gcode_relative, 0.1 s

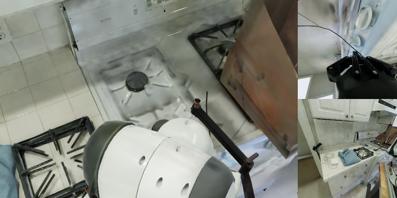R 472 12 -5, 53 -5 -85, 40 90 20, 0. Camera 19 -39 1013, 46 31 -83, 56 -83 0

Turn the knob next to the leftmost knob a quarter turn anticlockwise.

G91 G1 X1.0 Y-0.6 Z-3.2
